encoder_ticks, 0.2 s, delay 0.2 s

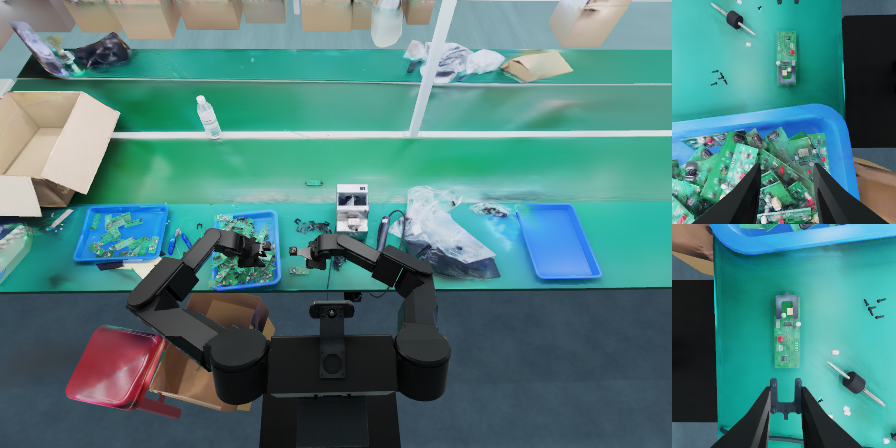R joints -51 11 71 -78 -51 30 69, 406 75 73, 0 36 -93, 100 0 0, 20. L joints 53 -52 -66 80 46 -63 -34, 407 245 105, 1 -50 -86, -100 0 -1, 36. Camera -109 6 1281, 49 -2 -87, -1 -100 2
1473,2177,2852,1163,1472,2390,2836,20,2649,1452,1292,2956,2572,1326,1662,36

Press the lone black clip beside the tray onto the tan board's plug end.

1477,2150,2885,1230,1510,2401,2779,15,2649,1449,1289,2949,2575,1322,1660,36
